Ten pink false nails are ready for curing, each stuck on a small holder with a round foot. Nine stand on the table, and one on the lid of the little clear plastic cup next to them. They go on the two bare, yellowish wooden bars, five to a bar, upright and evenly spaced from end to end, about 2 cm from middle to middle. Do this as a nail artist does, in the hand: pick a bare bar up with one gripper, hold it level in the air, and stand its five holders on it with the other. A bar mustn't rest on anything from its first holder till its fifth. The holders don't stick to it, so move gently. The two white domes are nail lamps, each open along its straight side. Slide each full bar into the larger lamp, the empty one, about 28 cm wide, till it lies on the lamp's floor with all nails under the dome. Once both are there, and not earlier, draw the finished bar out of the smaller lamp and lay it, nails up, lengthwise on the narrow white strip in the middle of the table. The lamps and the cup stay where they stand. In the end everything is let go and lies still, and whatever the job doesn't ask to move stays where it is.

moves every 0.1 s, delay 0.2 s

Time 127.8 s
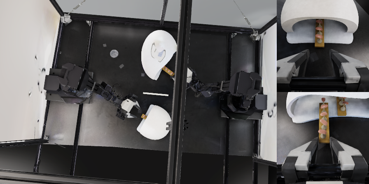C581 R549863334438560551563499577023 L502861277570560460450500413041

hold
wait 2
R498500502
R495500503
R495500504
R495500504
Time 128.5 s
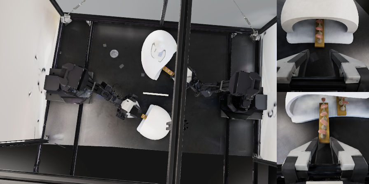C581 R548863334439560551563499577023 L502861277570560460450500413041

R494500504
R494500504
R494501504
R494501505
R494500504
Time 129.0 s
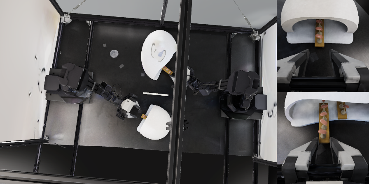C581 R546863336439560551563499577023 L502861277570560460450500413041

R494500504
R494500504
R494499504
R494500505501500501490
R493500505
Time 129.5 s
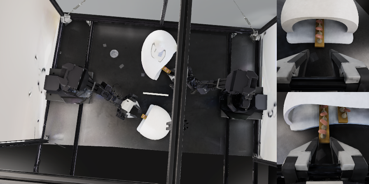C581 R543864338439561551563499577023 L502861277570560460450500413041

R494500504
R494499505
R493498505
R494499505
R494499505
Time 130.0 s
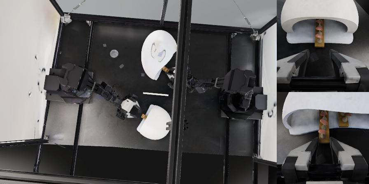C581 R541864340439560551563498577023 L502861277570560460450500413041

R493500505
R494499504
R493499504
R493499505
R494499504
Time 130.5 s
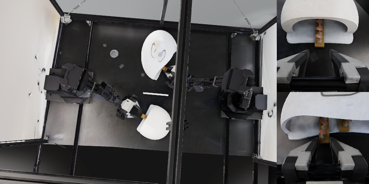C581 R539865342439560551563498577023 L502861277570560460450500413041

R494499505
R493499505
R493498505
R493499504
R493499504
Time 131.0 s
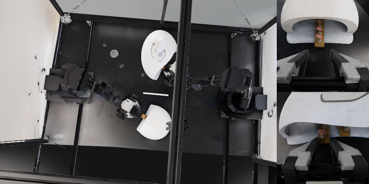C581 R536865344439560551563498577023 L502861277570560460450500413041

R494498504
R494499505501501501490
R494500505
R496501504
R496500502
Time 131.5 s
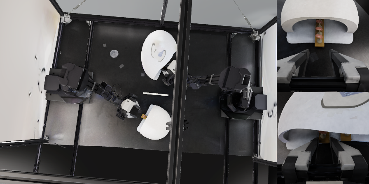C581 R534866346439560552563498577023 L502861277570560460450500413041

R498502501
R500500500
R500500500
hold
hold
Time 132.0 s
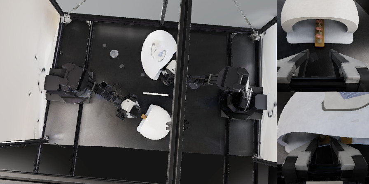C581 R532866346438559552563498577023 L502861277570560460450500413041

R501501500500500500514
R501501500500500500511
R501500500500500500509
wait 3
R507497493
R514494488
R522484481
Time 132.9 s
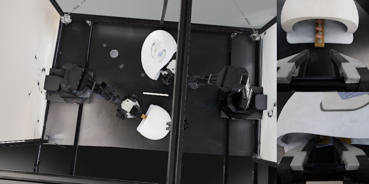C581 R533866347438559553564498577032 L502861277570560460450500413041

R525475478
R522460480
R520452482
R513465489
R506483494
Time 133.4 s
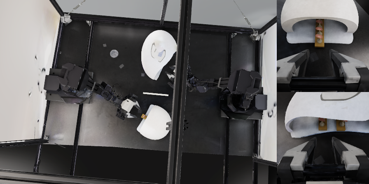C581 R542857340439560552563497577032 L502861277570560460450500413041

R502495497
R501497499
R500497498
R499497498
R499497499
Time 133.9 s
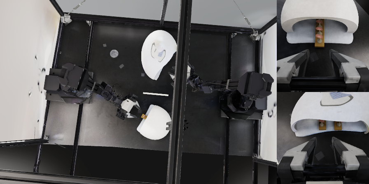C581 R545852338439559553564498577032 L502861277570560460450500413041

R499497500
R500498500
hold
hold
hold
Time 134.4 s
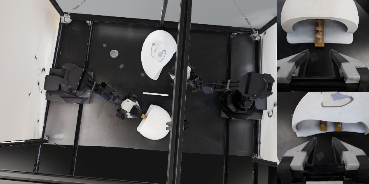C581 R544851337438559552563498577032 L502861277570560460450500413041

L507504496
L513509493499499501500
L518510490
L518508488
L516505488
L513504489
L509500490
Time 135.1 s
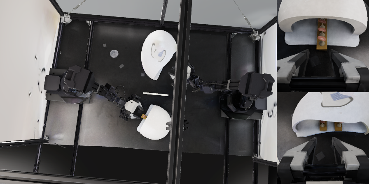C581 R544851337438559553564498577032 L506865276569561461452499412041

L505498491
L503497493
L503496493
L503496493500502498460
L503496493500501498460
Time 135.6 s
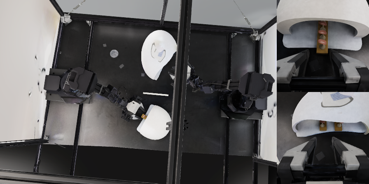C581 R544851337438559553564498577032 L508867275569561462452499412041

L502497494500501499473
L502497497500501499478
L501499499500500499478
L501499500500500500478
L499496502
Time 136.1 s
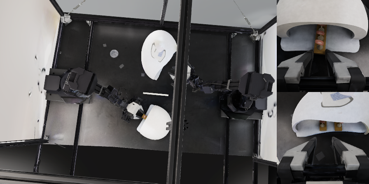C581 R544851338438559553564498577032 L509866274570560461451499413023

L496493503
L488493507
L480495512
L472497518
L469497522
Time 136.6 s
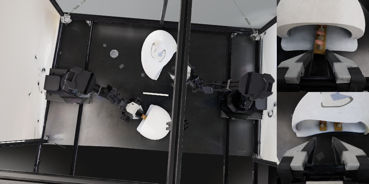C581 R544851338438559553564498577032 L507865274569560460450500413023

L471498526
L473498528
L482499530500494500490
L489499530500490500490
L499499531500487500490
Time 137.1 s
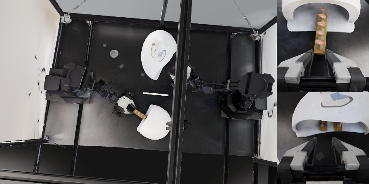C581 R544851338438559553564498577032 L496864282570560460451499413023

L506500533500485500490
L511500535500483501490
L514500535500483501490
L516500532500483501490
L519499529500483500490
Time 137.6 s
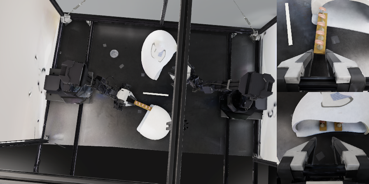C581 R544851338438559553564498577032 L498864295576560474469499405023

L519500525501485500490
L518502521500488501490
L512503515500492501490
L511504511500496501490
L511504507
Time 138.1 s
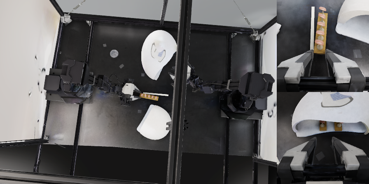C581 R544851338438559553564498577032 L505863304580559490489499401023

L511503506
L509503506
L508503505
L508503505
L508503506
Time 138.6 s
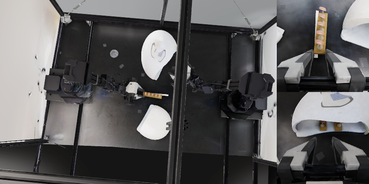C581 R544851338438559553564498577032 L510863306580559492490500401023

L506503505
L503503505
L501503504
L500502504
L499503504
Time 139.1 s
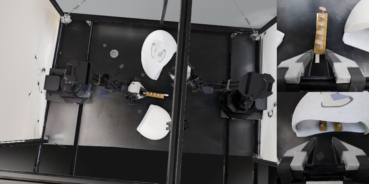C581 R544851338438559553564498577032 L513863306580559492490500401023

L500502504
L500502504
L500501504
L499501502
hold
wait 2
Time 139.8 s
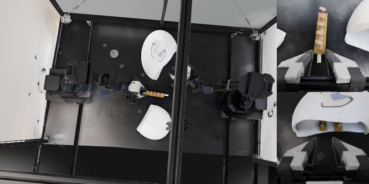C581 R544851338438559553564498577032 L513864307580560492491499400023

L501502500500498500490
L503505500501496501490
L504505499501495501490
L504505496501496501490
L502505495
L501504495
L501503495
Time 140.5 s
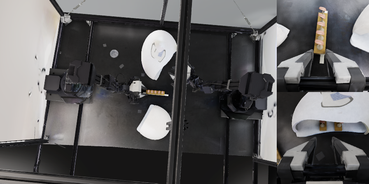C581 R544851338438559553564498577032 L514866309579561499499499400023

L501502495
L502502494
L501503494
L500500500500500500490
L500500500
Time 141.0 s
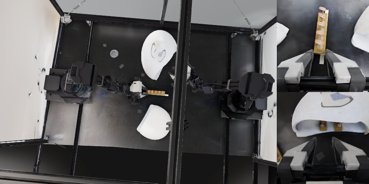C581 R544851338438559553564498577032 L514867309579561500500499400023

hold
L499499499
L498498499
L498498499
L499498499
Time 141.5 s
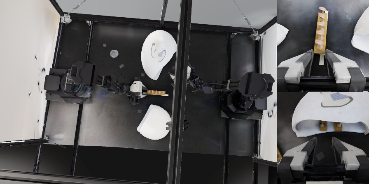C581 R544851338438559553564498577032 L515867309579561499500499400023

L500498499
hold
L500497499500500498490
L502495499
L502495497500502497490
L501496496500503498490
L500497496
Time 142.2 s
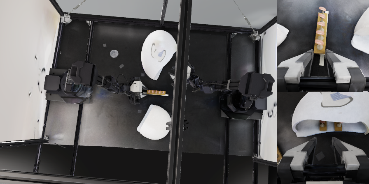C581 R544851338438559553564498577032 L515867309580560499500499400023

L498500497500502500490
L498501497
L497502498500501502490
L497501499
L497501499
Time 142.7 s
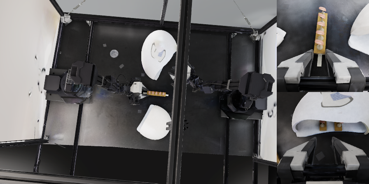C581 R544851338438559553564498577032 L515866307580560497497499400023

hold
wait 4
L499499499500500499515
L499500499500500500515
L499500499500500500513
hold
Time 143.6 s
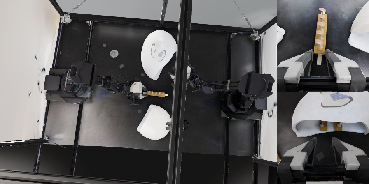C581 R544851338438559553564498577032 L515867307579561497497499400029

hold
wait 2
L493494500
L486488500
L484478500
L483473500
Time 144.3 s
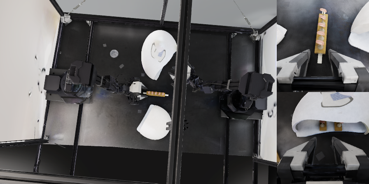C581 R544851338438559553564498577032 L513866308579561497498499400037

L484463501
L485457500
L490471500
L495489499
L498501499
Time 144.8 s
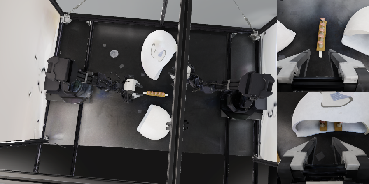C581 R544851338438559553564498577032 L507850308580560497497499400037

L499503500
L500503499
L500503499
L500502499
L501502500
L501502500
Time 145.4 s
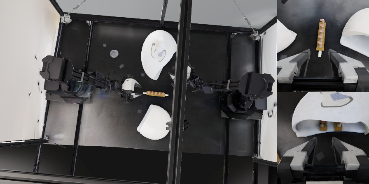C581 R544851338438559553564498577032 L506849308580560497497499400037

L500502500
hold
hold
hold
hold
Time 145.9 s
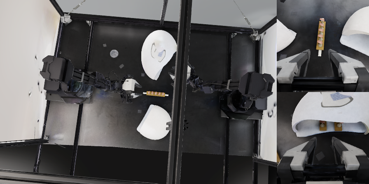C581 R544851338438559553564498577032 L506849308579561497497499400037

hold
hold
hold
hold
hold
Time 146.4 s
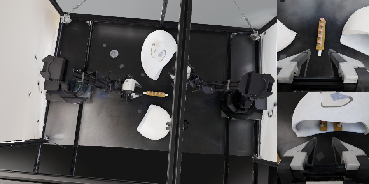C581 R544851338438559553564498577032 L506849308579561497497499400037

hold
hold
hold
hold
hold
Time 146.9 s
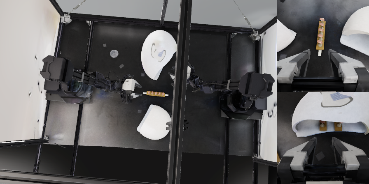C581 R544851338438559553564498577032 L506849308579561497497499400037

done
